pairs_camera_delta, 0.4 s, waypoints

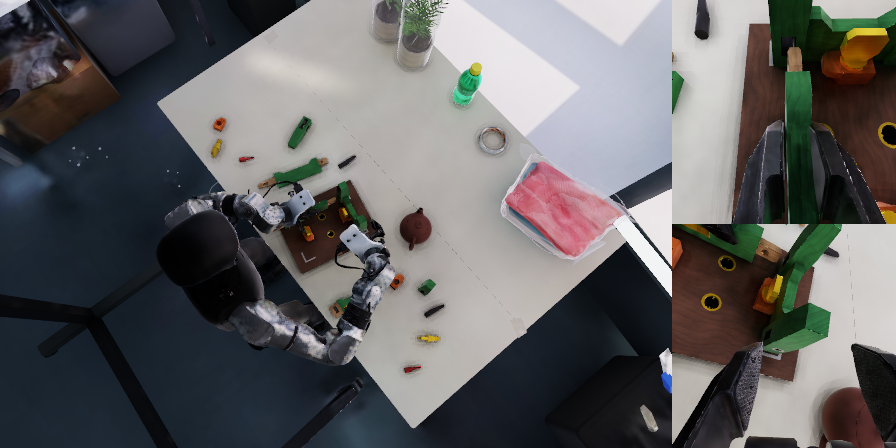R 73 16 1175, -16 -57 81, 69 -65 -32, 58. L -53 -44 1268, 71 -20 67, 46 86 -23, 14. Camera 1257, -1 -26 -97

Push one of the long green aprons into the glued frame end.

R: position x=+10 y=+8 z=+29 rotation rx=-7.2 ry=-22.6 rz=+14.0 grip=+1 | L: position x=+0 y=+2 z=+1 rotation rx=-0.3 ry=+0.3 rz=+0.5 grip=-14
